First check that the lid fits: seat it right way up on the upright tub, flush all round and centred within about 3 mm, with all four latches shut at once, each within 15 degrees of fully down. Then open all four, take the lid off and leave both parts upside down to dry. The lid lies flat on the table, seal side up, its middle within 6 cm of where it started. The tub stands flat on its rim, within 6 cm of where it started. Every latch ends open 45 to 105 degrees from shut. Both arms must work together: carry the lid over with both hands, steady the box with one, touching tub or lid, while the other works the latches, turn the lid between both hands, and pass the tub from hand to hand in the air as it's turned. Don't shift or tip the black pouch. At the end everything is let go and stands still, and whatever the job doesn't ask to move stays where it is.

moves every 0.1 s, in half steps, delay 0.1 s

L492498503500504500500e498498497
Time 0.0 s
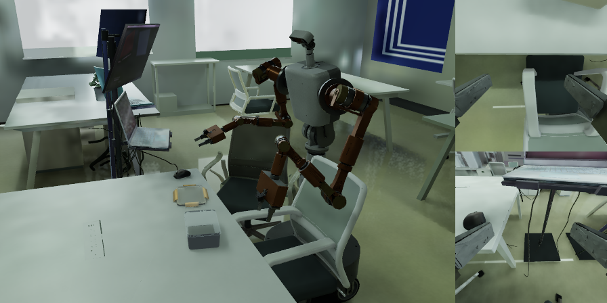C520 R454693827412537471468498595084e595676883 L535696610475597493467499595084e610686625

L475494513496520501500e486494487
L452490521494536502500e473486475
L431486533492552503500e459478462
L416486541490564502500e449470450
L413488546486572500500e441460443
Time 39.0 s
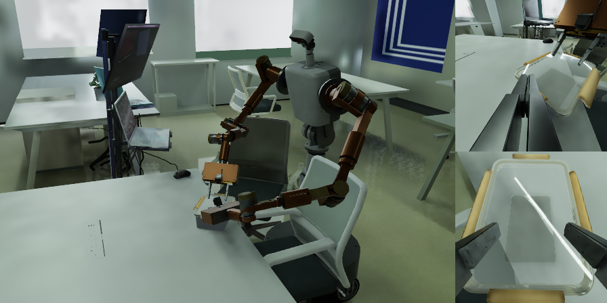C520 R488701658485575435403500522069e518661786 L482693620451532581585499552000e597655581

R502506503
R501504504
R501504504
R501506504
R502506503 L500512500
R502506503 L499524498501500502500
R501506504 L499530498
R501506504 L500518500
R502506503 L500516500
R502506503 L501524502
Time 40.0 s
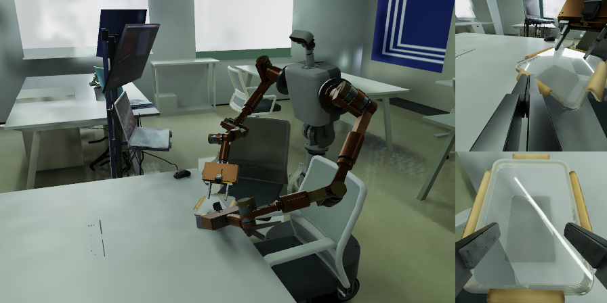C520 R488701658485575435403500522069e518661786 L481698619450531581585499553000e596656583

R501506504 L499528503
R501504504 L499528503
R501506504 L499528503
R502506503 L501528504
R502504503 L501520504
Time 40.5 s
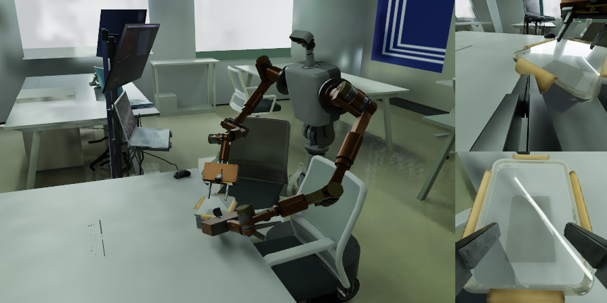C520 R488701658485575435403500522069e518661786 L481705619450531581585500553000e594658586

R501506504 L502518506
R501506504 L501518509
R502506503 L502512510
R502506503 L504506509
R502504503 L500502493
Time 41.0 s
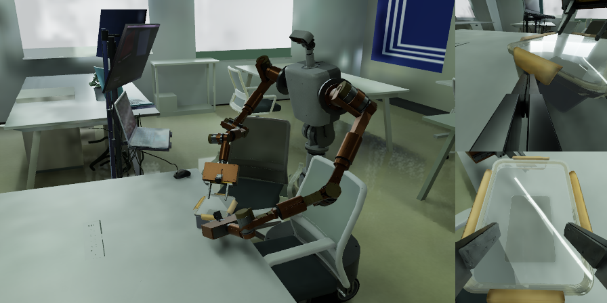C520 R488701658485575435403500522069e518661786 L482709621450531581585500553000e593659587

R501506504 L495500479
R501506504 L494498480
R502506503 L497448492
R501506504 L501402497
R501506504 L512434504499504503500
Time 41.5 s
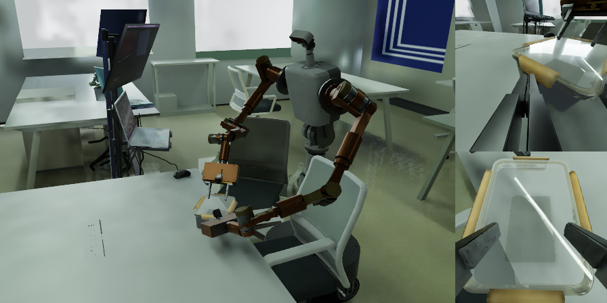C520 R488701658485575435403499522069e518661786 L481698619450530581585500552000e594657585

R502506503 L521486510498508501500
R502506503 L526504516500508500500
R501506504 L526502516500508500500
R501506504 L526502516500508500500
R501506504 L525500515500508500500
